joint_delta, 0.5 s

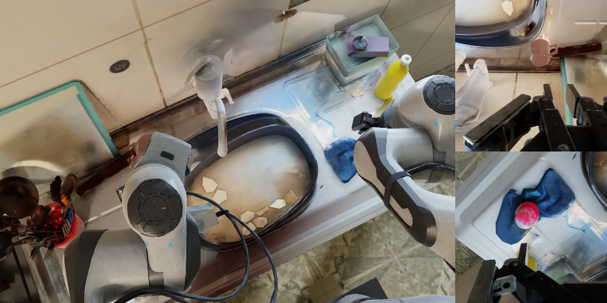R joints -18 -24 -12 -155 -8 140 15, 364 -450 263, 13 -7 -99, 64 77 3, 88. L joints 0 -29 -23 -141 -4 136 -20, 458 55 403, 39 -1 -92, 1 100 -1, 23. Camera 182 28 1303, 27 -13 -95, -44 -90 0

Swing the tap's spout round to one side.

R488655470570532535541500 L536629416617565487402489
